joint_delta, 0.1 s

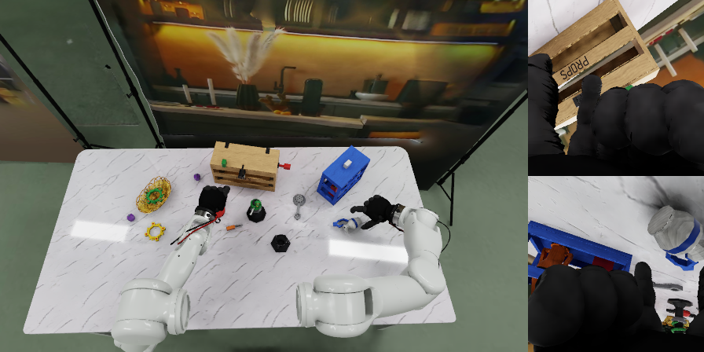R joints -69 -27 50 -47 -87 -46 -55, 388 -467 61, -21 46 -87, -91 -42 0, 59, tips -19 -109 197, -13 -191 199, 10 -130 121, 20 -128 110, 29 -125 98. L joints 99 -70 -69 -112 104 1 -11, 462 95 147, 33 -18 -93, 94 -4 34, 35, tips -46 133 184, -43 187 184, -16 137 116, -2 136 108, 9 134 100. Camera -108 -41 1298, 50 -2 -87, -4 -100 0

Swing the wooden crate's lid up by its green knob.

R500500500500500500500503t500500500i500500500 L439510511561559534601511t496496500i496504501
